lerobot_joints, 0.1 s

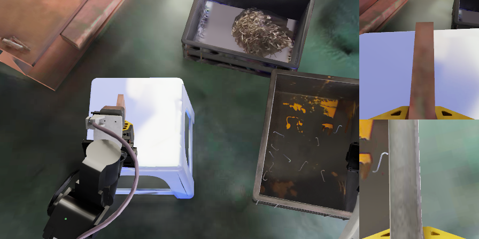R joints -40 74 55 -40 -13 -26, 270 -407 149, 53 -15 -84, -20 -98 5, 13. L joints -25 51 58 -37 -18 -11, 284 155 302, 88 -7 -47, -7 -100 2, 14. Camera 9 5 1102, 34 3 -94, 1 -100 -3
{"right_j1.pos": -39.9, "right_j2.pos": 74.1, "right_j3.pos": 55.3, "right_j4.pos": -40.4, "right_j5.pos": -12.5, "right_j6.pos": -25.9, "right_grip.pos": 14, "left_j1.pos": -24.9, "left_j2.pos": 50.5, "left_j3.pos": 58.2, "left_j4.pos": -37.4, "left_j5.pos": -17.8, "left_j6.pos": -11.2, "left_grip.pos": 15}

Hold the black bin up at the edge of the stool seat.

{"right_j1.pos": -41.9, "right_j2.pos": 77.7, "right_j3.pos": 48.8, "right_j4.pos": -36.5, "right_j5.pos": -17.0, "right_j6.pos": -27.5, "right_grip.pos": 0, "left_j1.pos": -25.3, "left_j2.pos": 51.7, "left_j3.pos": 56.6, "left_j4.pos": -39.2, "left_j5.pos": -16.2, "left_j6.pos": -11.7, "left_grip.pos": 8}
